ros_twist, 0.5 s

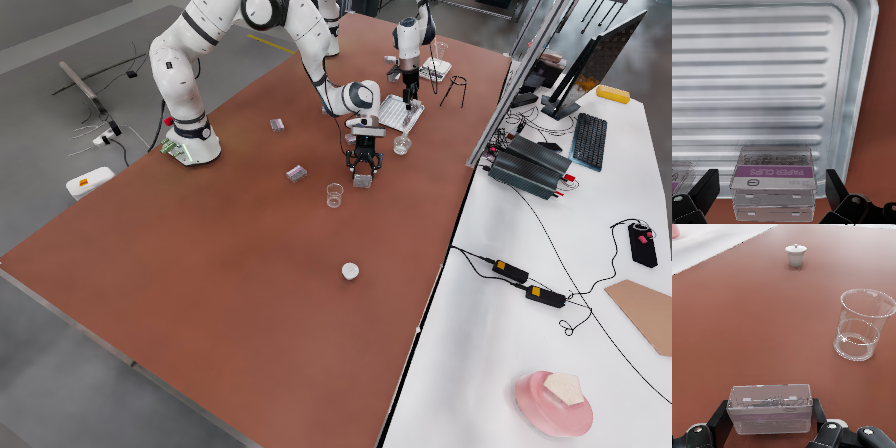R 623 -346 34, 34 -72 -60, -91 -42 0, 67. L 627 226 38, 31 -1 -95, 3 100 0, 90. Camera 860 -1152 860, -22 55 -81, 89 46 7

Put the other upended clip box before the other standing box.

right_twist: {linear: {x: -0.021, y: 0.171, z: 0.121}, angular: {x: 0.04, y: 0.08, z: 0.44}}
right_gripper: {position: 0.027}
left_twist: {linear: {x: -0.023, y: 0.036, z: 0.101}, angular: {x: -0.01, y: 0.09, z: 0.45}}
left_gripper: {position: 0.089}
